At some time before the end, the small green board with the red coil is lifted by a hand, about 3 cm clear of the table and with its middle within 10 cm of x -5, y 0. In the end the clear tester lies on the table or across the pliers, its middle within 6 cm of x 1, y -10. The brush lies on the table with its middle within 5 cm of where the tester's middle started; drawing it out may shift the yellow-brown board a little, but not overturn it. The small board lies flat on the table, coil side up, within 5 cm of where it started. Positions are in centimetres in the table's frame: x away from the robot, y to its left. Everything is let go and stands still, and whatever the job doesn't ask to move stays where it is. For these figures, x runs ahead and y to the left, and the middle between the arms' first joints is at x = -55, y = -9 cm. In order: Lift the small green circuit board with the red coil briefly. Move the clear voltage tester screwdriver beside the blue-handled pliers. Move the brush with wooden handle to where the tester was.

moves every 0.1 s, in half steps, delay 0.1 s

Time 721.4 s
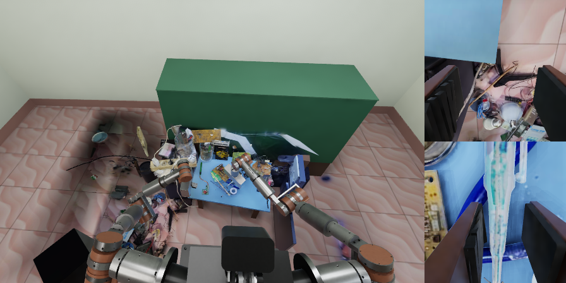C551 R532806412507598521566511426024e580734341 L461785386501600500492500400044e400748355

hold
hold
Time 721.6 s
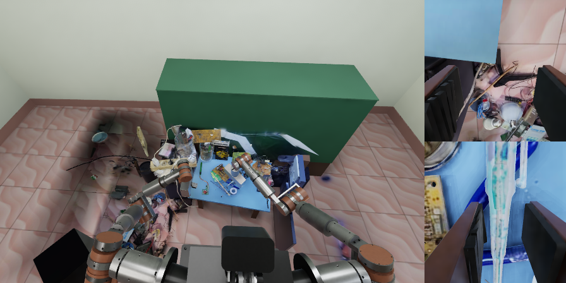C551 R532806413507598521566511426024e581734341 L461785386501600500492500400044e400748355

hold
hold
hold
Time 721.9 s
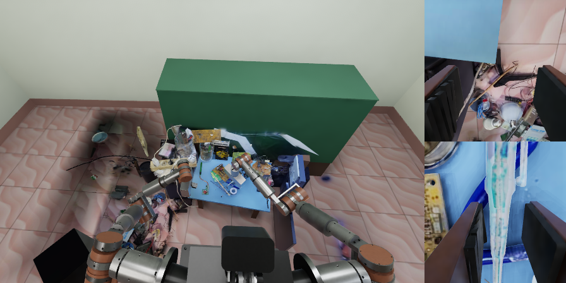C551 R532806412507598521567511426024e581734341 L461785386501600500492500400044e400748355

hold
R500480496
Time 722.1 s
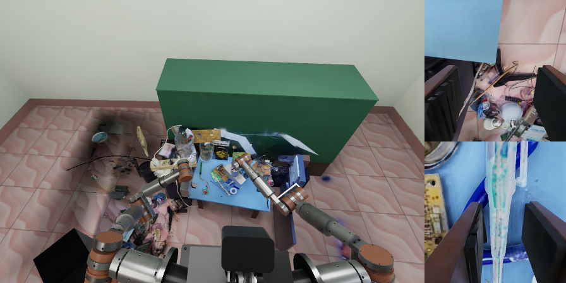C551 R532806413507598521566511426024e581734341 L461785386501600500492500400044e400748355

R498462492
R488460493502492500500
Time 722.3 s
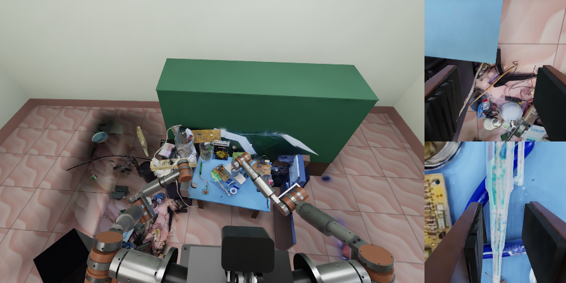C551 R532803412507598521566511426024e581734341 L461785386501600500492500400044e400748355

R482464493504482498500
R474476495506462496500
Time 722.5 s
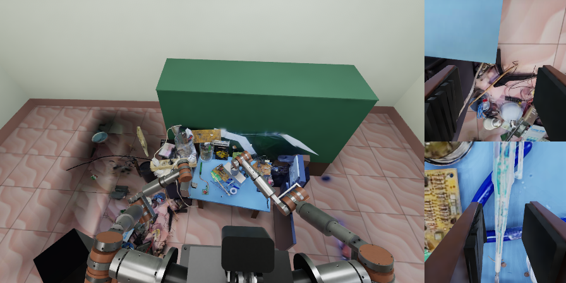C551 R531799411506597522569512429024e581734341 L461785386501600500492500400044e400748355

R468486496510446494500
R466490496510442494500e520506507
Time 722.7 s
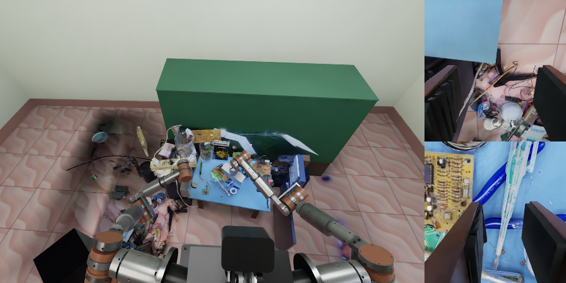C551 R528796411504597526581512442024e582735341 L461785386501600500492500400044e400748355

R464494498510442494500e521500511
R464494502512442491500
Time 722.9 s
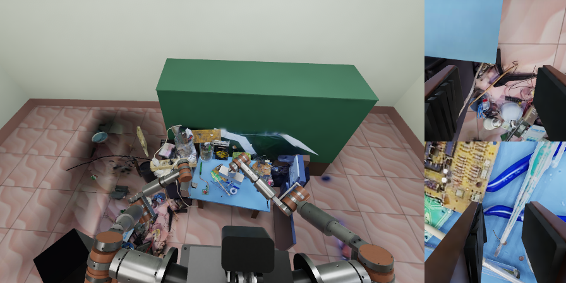C551 R523796410500596529592512462024e584736341 L461785386501600500492500400044e400748355

R462498500510440492500
R460502500510440494500
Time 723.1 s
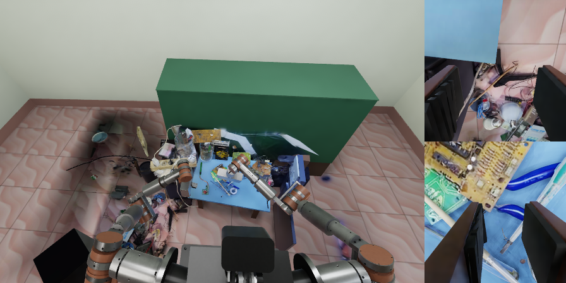C551 R519795410496595532598510485024e585736342 L461785386501600500492500400044e400748355

R460504502510442494500
R460508502510444494495
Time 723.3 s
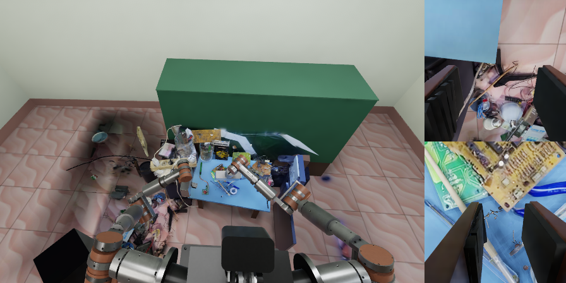C551 R515795411490593534599508508024e586735342 L461785386501600500492500400044e400748355

R460508502510444494495
R468508502508452494500
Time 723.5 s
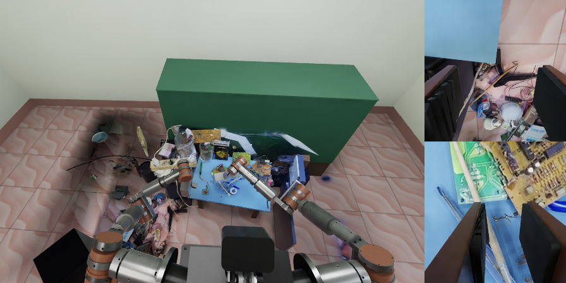C551 R511796411485592535595504530020e586735342 L461785386501600500492500400044e400748355

R474506501506462496500
R480504501504474498500
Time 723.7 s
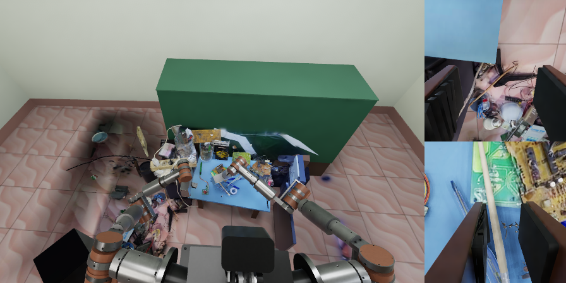C551 R507797411481592535589501545019e586734343 L461785386501600500492500400044e400748355

R488502501502482498500
R494502500502492498500
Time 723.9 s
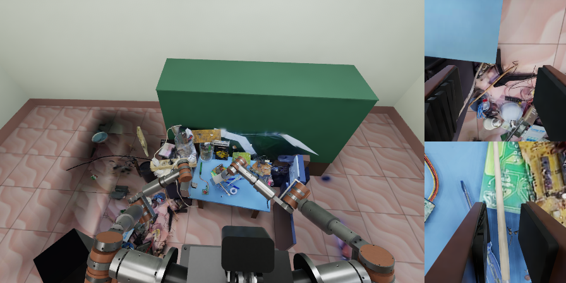C551 R506797411479592534585500553019e585734343 L461785386501600500492500400044e400748355

hold
Re506494506
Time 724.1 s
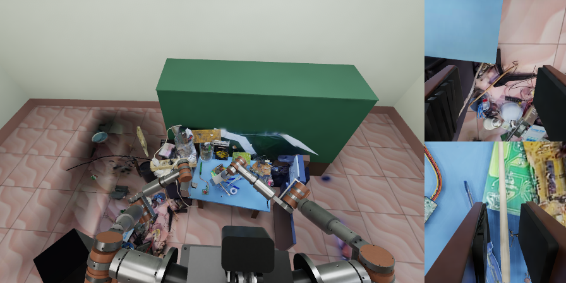C551 R505798411478592534584500555019e585733343 L461785386501600500492500400044e400748355

Re506494508
hold
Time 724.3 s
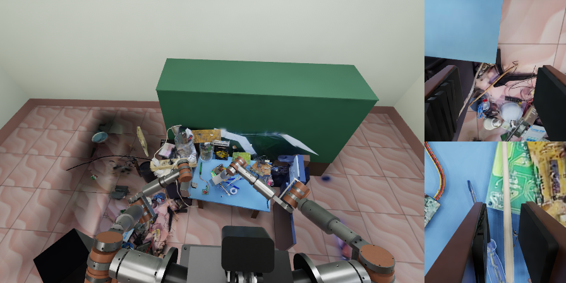C551 R504798411478592534584500555019e585733343 L461785386501600500492500400044e400748355

hold
hold
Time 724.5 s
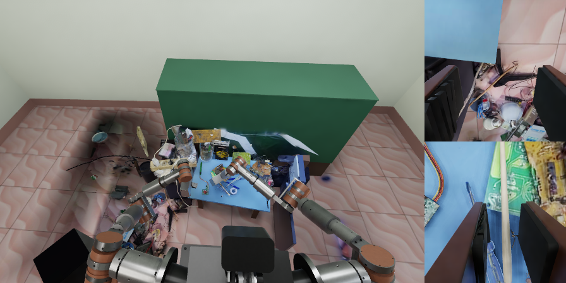C551 R505797411478591534584499555019e585733343 L461785386501600500492500400044e400748355

hold
hold
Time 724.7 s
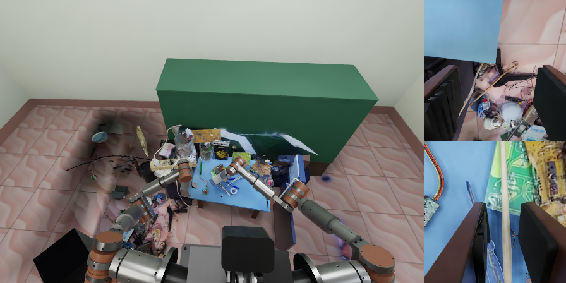C551 R505797411478591534583499555019e585733343 L461785386501600500492500400044e400748355

hold
hold
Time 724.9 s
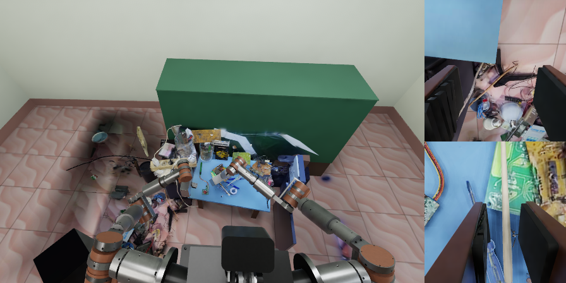C551 R505798411478592534583499555019e585733343 L461785386501600500492500400044e400748355

R506516500500498500500
R512534499498496500500
R508538504
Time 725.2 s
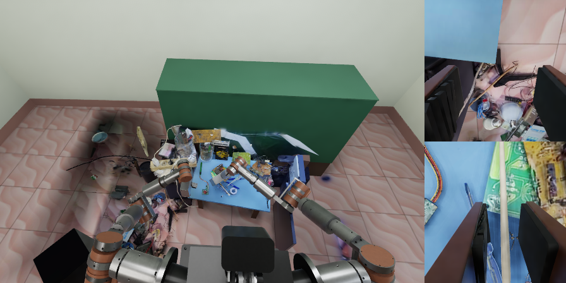C551 R505799412478591534583499556019e586733343 L461785386501600500492500400044e400748355

R498532508
R494520506
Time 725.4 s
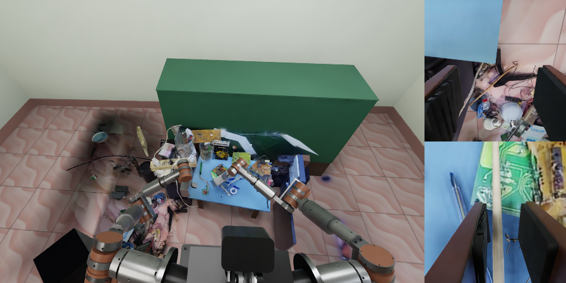C551 R507803412478592533583500556019e586734343 L461785386501600500492500400044e400748355

R496512502
R498506500500500500495
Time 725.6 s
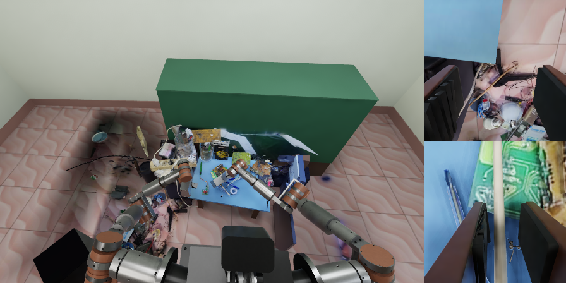C551 R506806413478592533583500556019e584733343 L461785386501600500492500400044e400748355

R500502500500500500495
R500500500500500500492
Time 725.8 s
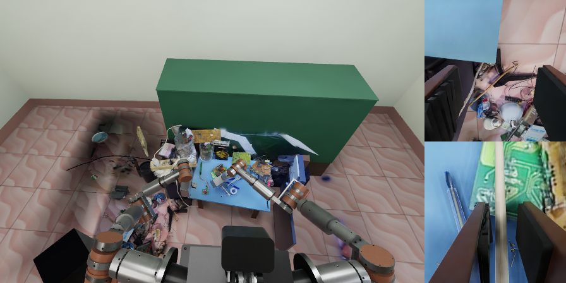C551 R506806413478592533583500556015e584733342 L461785386501600500492500400044e400748355

R500500500500500500492
R500500500500500500495
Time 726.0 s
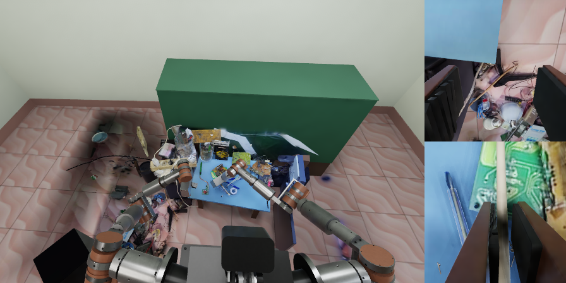C551 R506806413478592533583500556010e584733342 L461785386501600500492500400044e400748355

R500500500500500500495
R500500500500500500495
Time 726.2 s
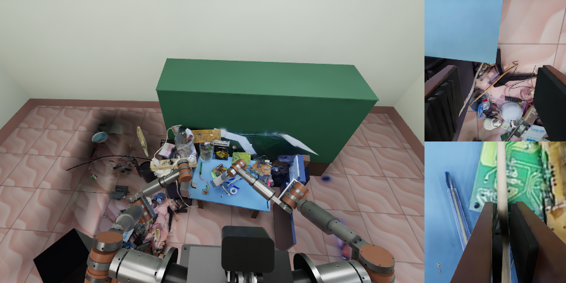C551 R506806413478592533583500556008e584733342 L461785386501600500492500400044e400748355

R500500500500500500495
R500500500500500500505
hold
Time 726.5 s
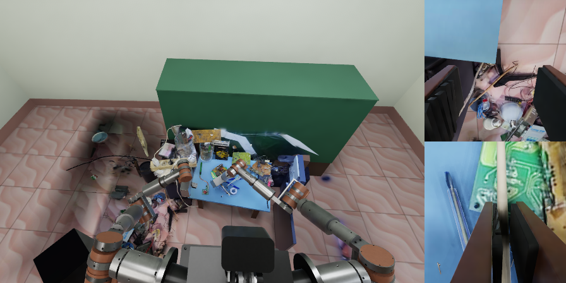C551 R506806413478592533583500556008e584733342 L461785386501600500492500400044e400748355

hold
hold
